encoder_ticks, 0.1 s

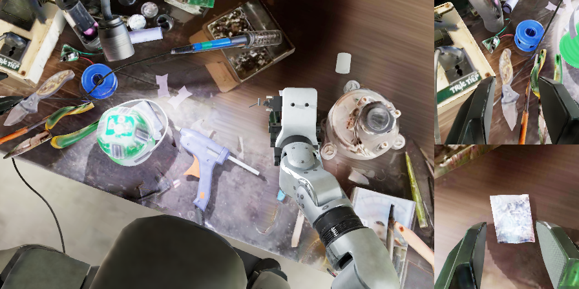R joints -56 -24 63 27 70 19 -23, 351 -38 11, 65 25 -72, 35 -94 -1, 41. L joints 20 70 24 21 -42 5 -63, 197 359 116, 60 -42 -68, -53 -84 6, 37. Camera 111 -7 1017, 14 6 -99, 39 -92 0
1408,1775,2767,2356,2846,2262,1784,41,2281,2844,2317,2286,1569,2104,1331,37

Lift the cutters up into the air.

1428,1719,2745,2214,2879,2291,1693,42,2281,2844,2317,2286,1569,2104,1331,36
